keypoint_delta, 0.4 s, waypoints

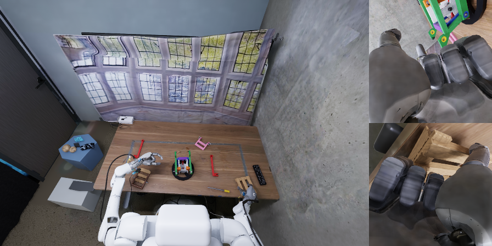R 481 1267 419, -11 87 48, -98 -1 -20, 66, tips -62 -132 234, -58 -210 234, -23 -147 130, -4 -151 127, 16 -156 123. L -160 1071 539, 91 27 -32, 23 32 92, 37, tips -71 143 224, -69 189 224, -30 149 127, -9 149 125, 11 154 120. Camera 1293, 1 76 65, 100 -1 0

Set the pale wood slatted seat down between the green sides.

R501463500458500492543500509t500500500r500500500 L500500500501501504499498496t500500500i500500500
